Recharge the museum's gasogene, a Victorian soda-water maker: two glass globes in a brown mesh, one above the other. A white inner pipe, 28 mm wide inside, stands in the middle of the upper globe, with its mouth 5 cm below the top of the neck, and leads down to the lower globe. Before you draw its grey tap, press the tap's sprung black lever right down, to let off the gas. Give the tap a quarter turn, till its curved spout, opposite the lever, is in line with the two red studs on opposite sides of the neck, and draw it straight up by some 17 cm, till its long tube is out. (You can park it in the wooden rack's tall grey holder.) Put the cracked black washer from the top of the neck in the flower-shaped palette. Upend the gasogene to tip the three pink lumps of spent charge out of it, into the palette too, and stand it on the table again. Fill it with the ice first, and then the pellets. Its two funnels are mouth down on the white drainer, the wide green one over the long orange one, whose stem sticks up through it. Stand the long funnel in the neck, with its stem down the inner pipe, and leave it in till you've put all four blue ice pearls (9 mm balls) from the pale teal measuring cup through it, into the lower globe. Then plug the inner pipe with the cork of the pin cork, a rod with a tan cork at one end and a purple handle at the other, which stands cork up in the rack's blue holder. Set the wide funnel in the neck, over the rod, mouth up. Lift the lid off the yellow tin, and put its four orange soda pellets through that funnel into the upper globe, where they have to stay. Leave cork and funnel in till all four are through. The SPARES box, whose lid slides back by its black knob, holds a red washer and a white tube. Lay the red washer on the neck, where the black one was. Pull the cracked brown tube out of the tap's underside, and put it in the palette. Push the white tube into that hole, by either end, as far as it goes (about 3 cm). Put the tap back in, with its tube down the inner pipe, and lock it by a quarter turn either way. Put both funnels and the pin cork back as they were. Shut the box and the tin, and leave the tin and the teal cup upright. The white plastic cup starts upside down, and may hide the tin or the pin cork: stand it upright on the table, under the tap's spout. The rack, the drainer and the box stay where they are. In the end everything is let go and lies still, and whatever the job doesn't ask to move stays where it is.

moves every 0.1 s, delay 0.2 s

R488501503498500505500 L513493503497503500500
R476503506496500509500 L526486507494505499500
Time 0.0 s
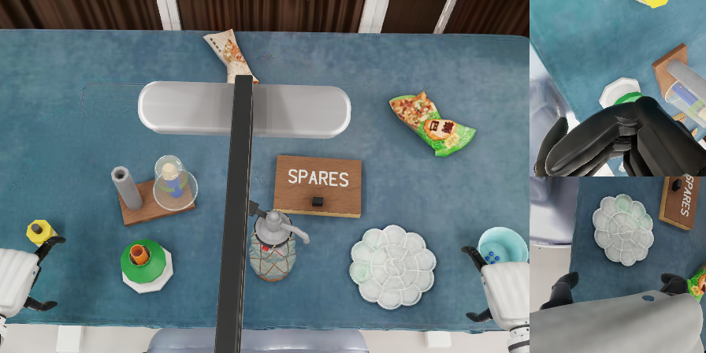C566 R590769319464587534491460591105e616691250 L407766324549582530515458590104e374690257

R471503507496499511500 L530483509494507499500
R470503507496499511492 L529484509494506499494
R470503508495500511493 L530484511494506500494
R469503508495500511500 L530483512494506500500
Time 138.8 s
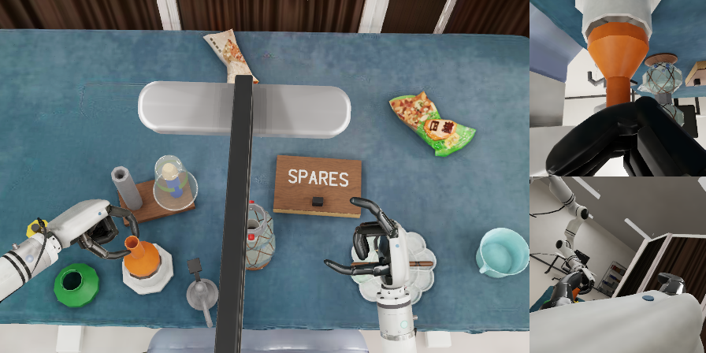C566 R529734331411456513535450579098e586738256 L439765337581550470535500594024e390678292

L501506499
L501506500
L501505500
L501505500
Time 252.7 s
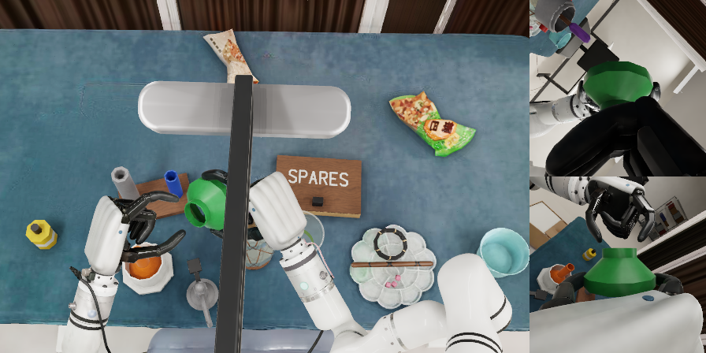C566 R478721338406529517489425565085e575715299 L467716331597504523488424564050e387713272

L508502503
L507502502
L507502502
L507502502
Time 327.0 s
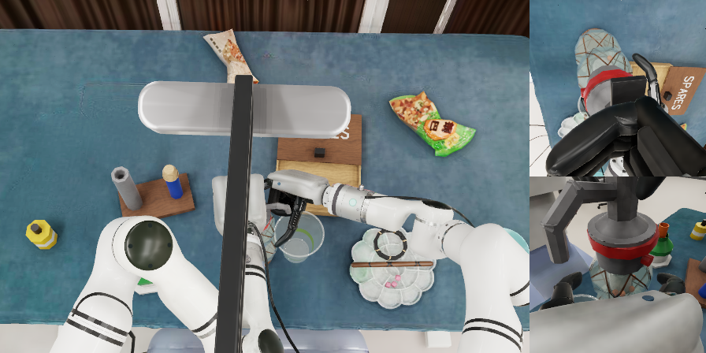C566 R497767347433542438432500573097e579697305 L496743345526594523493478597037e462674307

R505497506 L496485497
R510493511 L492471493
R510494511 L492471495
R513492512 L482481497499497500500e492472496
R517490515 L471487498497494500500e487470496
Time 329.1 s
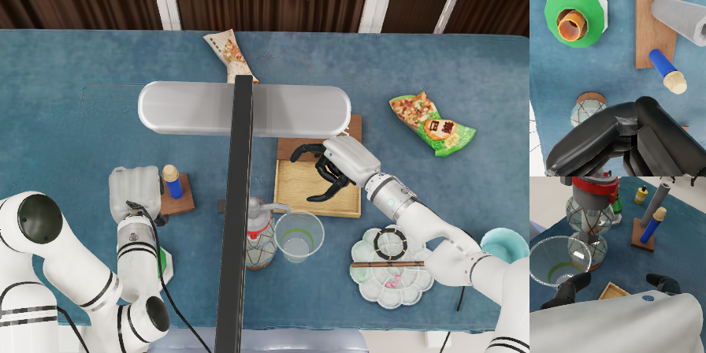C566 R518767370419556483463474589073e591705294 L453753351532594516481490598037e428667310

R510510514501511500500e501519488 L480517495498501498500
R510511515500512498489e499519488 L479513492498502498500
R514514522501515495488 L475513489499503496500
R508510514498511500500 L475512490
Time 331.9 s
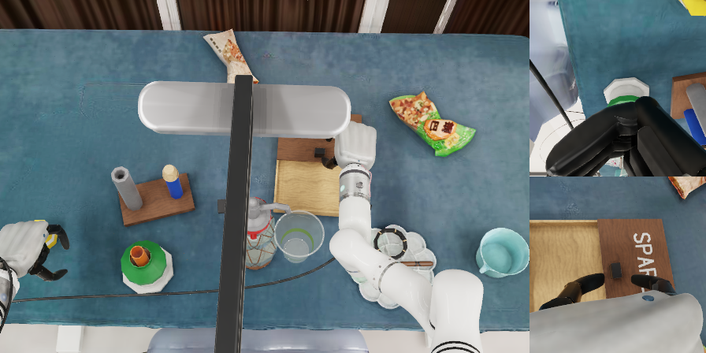C566 R531788396454584530520477595034e567724296 L409766330550587501498500600037e388665287

R497505501
R495509502
R493510502
R494507501
R495505501
R496505502
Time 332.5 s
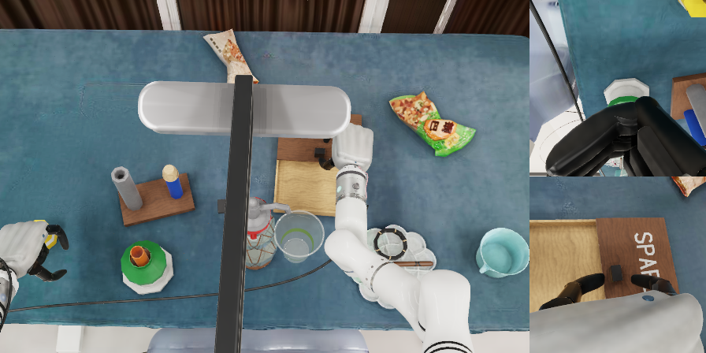C566 R530792397454583530521478595034e563725296 L409766330550587501498500600037e388665287

R496505502
R496505501
R495505501
R497503501e493496504
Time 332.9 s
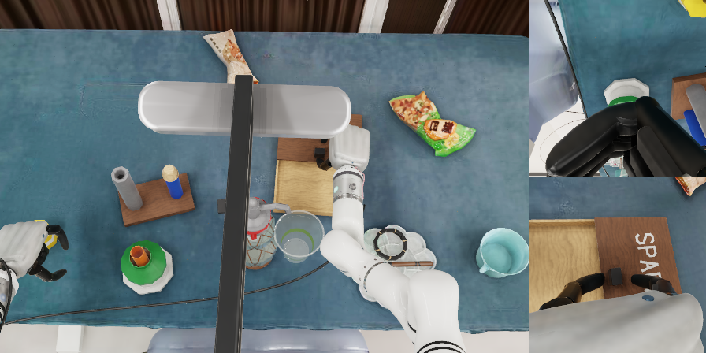C566 R529794398454583530521478595034e560726296 L409766330550587501498500600037e388665287

R498501500500499500477e497496504
R500500500500500500477
R501500501500500500495
hold
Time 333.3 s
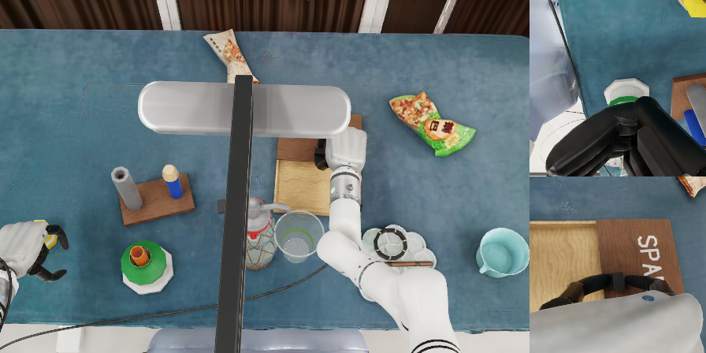C566 R528795398453583529520478595017e557725297 L409766330550587501498500600037e388665287

hold
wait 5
R500500485
R499500471
R499499465
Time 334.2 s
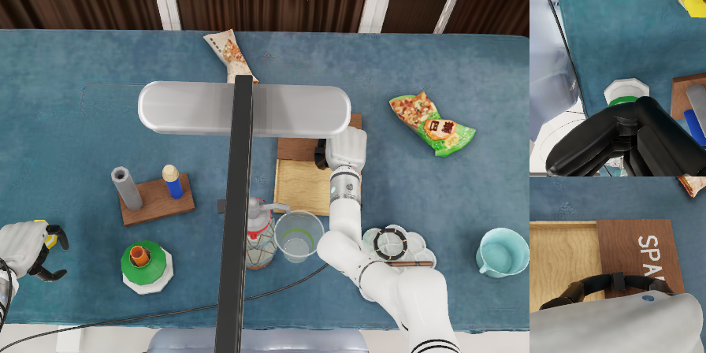C566 R528795397453584529520478595015e558726296 L409766330550587501498500600037e388665287

R499499465
R499500468
R500500473
R500500478e508498499
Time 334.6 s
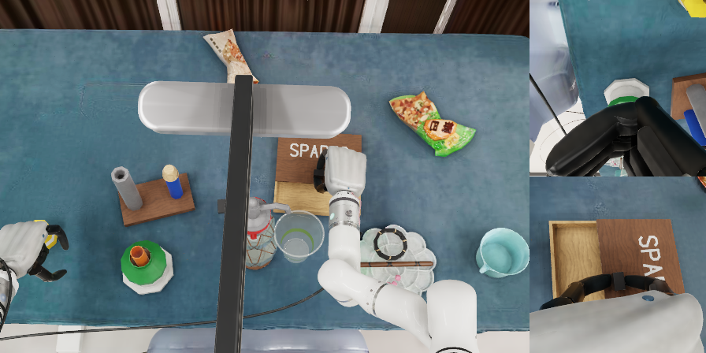C566 R527795384454584529520478595015e568728292 L409766330550587501498500600038e388665287

R500500488e503496503
R500500490
R500500489
R500500489
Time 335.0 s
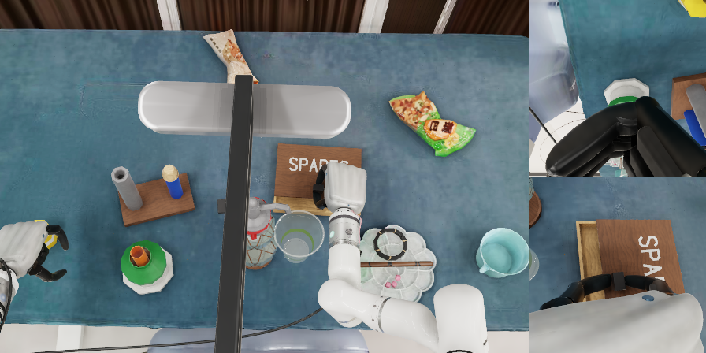C566 R526795376453583529520477595015e571728291 L409766330550587501498500600038e388665287

R500500491
R500500492
R500500493e500497503
R500500493e500496504
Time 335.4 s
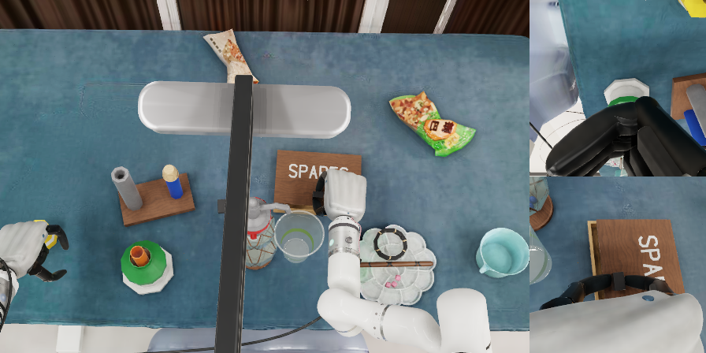C566 R526795372453583529520478595015e572729289 L409766330550587501498500600038e388665287

R500500493
R500500494
R500500497
hold
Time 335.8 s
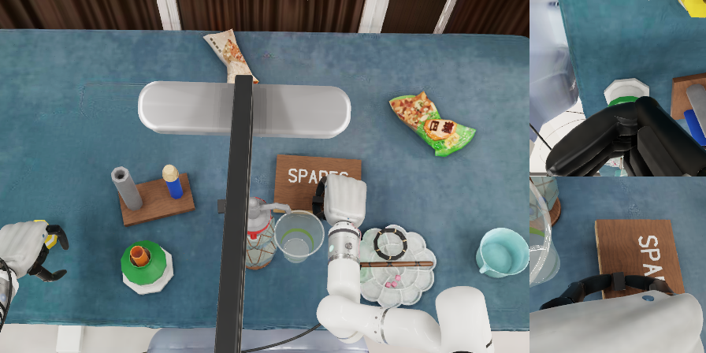C566 R526795370453583529520477595015e573728290 L409766330550587501498500600038e388665287

hold
hold
R500500499500500500522
R500500499500500500522
R500500499500500500510
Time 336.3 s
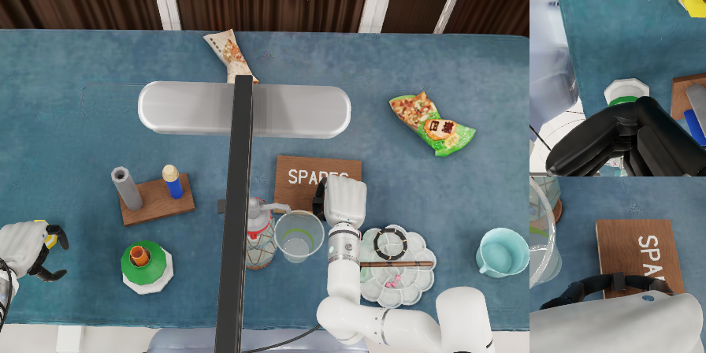C566 R526795369453583529520477595016e573728290 L409766330550587501498500600038e388665287

hold
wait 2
R508485495
R516471490499499500500
R528469483497498500500
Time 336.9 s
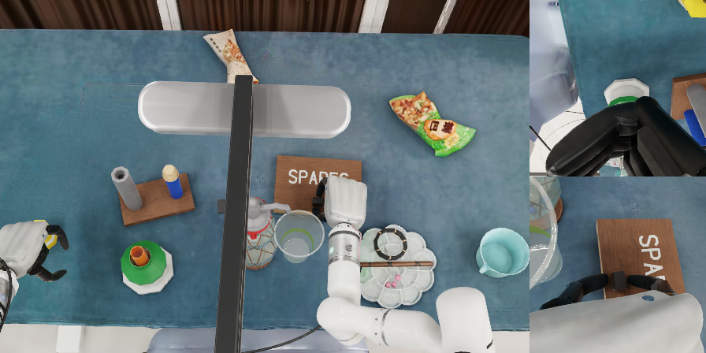C566 R526794368453583529520478595024e575727290 L409766330550587501498500600038e388665287

R533474475494496500500
R533481474494496499500
R528486476495496500500
R522490478496496500500
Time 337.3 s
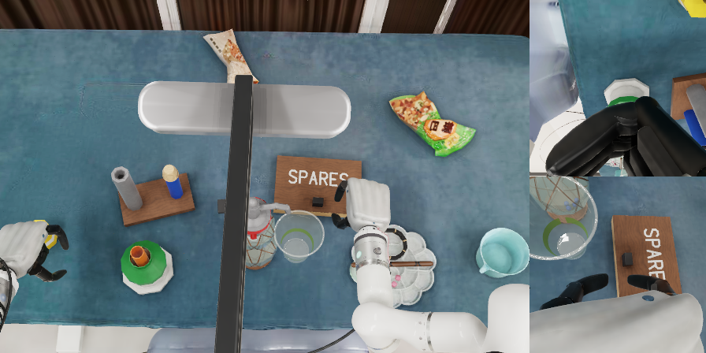C566 R536782360452585523515483597025e590717288 L409766330550587501498500600038e388665287

R523489478496497499500
R523487477496496500500
R523488479497497500500
R524488478497497499500
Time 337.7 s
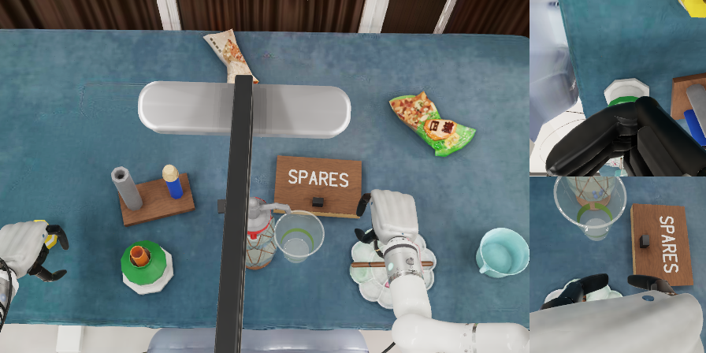C566 R545777350451586514509489599025e602705282 L409766330550587501498500600038e388665287

R521487478496496500500
R522488480496496500500
R513493488498497500500
R510494490498498499500
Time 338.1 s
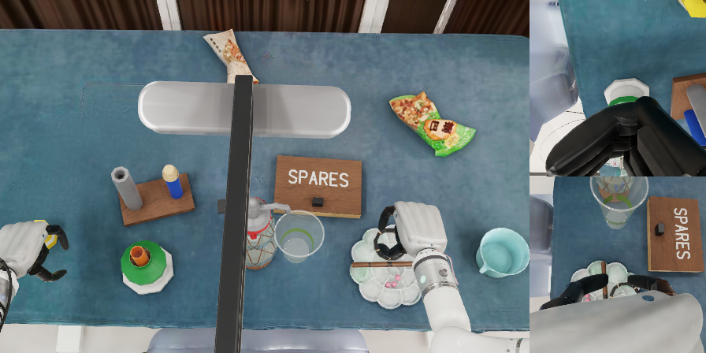C566 R554772341450586508505494600025e610693274 L409766330550587501498500600038e388665287

R509493489498498500500
R511494490498498500500
R508496491
R506496493498498500500
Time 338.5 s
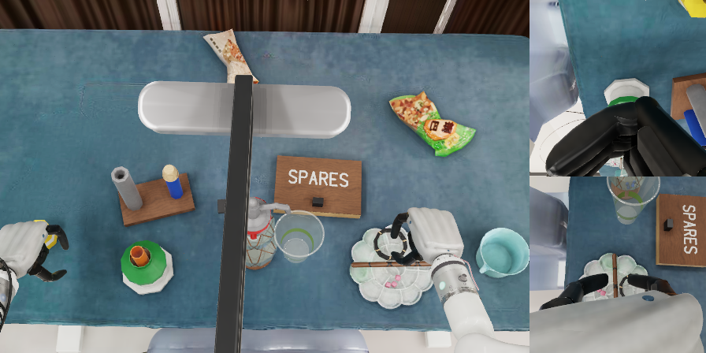C566 R559769337450586504502497600025e613684269 L409766330550587501498500600038e388665287

R505497495
R505497496
R503497496
R503497497499499500500
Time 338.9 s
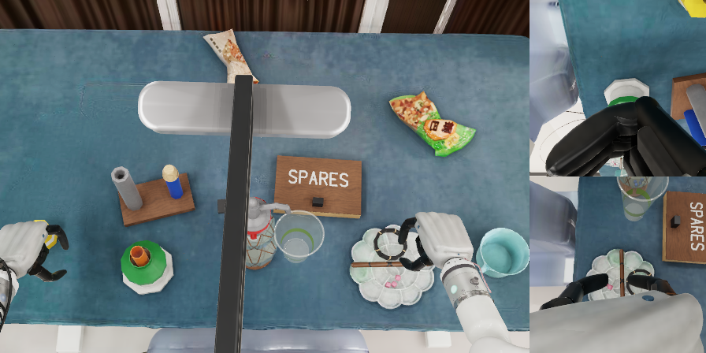C566 R561767334450587501500499600025e614679266 L409766330550587501498500600038e388665287

R503497497
R503497498
R501499499
hold
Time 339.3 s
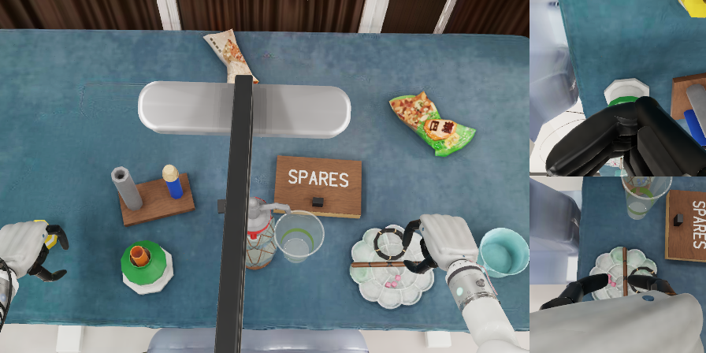C566 R563767332450587500499500600025e614676265 L409766330550587501498500600038e388665287

hold
hold
hold
hold
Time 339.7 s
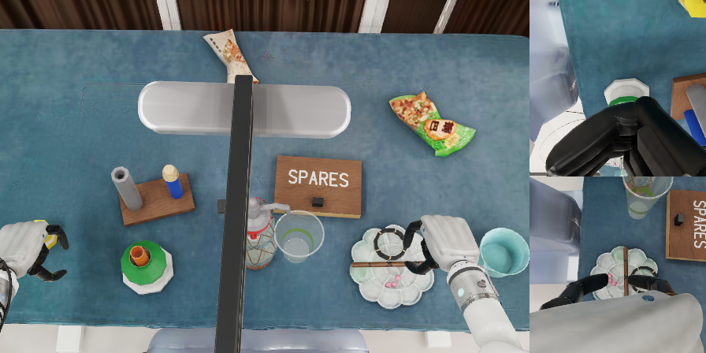C566 R563766332450587500499500600025e614676264 L409766330550587501498500600038e388665287

hold
hold
hold
hold
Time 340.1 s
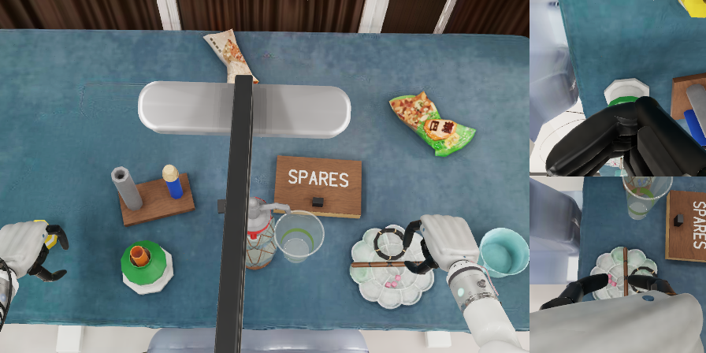C566 R563766332450587500499500600025e614676264 L409766330550587501498500600038e388665287

hold
hold
hold
hold
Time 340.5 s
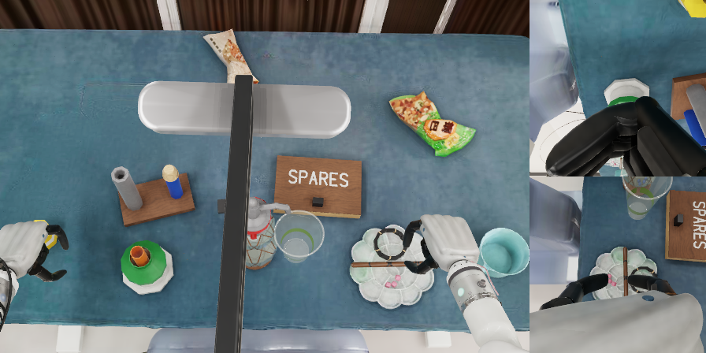C566 R563766332450587500499500600025e614676264 L409766330550587501498500600038e388665287

done
